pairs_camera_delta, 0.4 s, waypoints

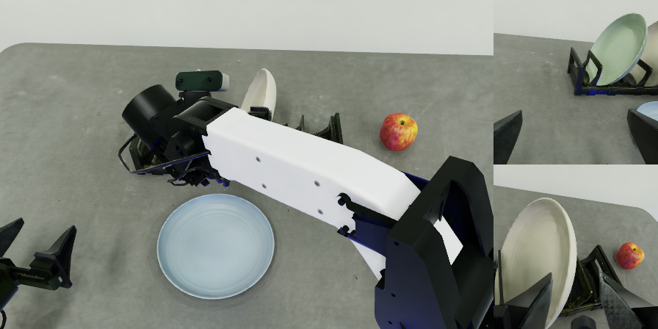R 14 -72 609, 47 -35 81, 88 7 -48, 37. L -288 93 556, 26 -59 76, 96 7 -27, 88. Camera 612, 0 -64 -77

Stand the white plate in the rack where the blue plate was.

R: position x=+26 y=-19 z=+47 rotation rx=-1.1 ry=+1.2 rz=+0.7 grip=-16 | L: position x=+0 y=+0 z=+0
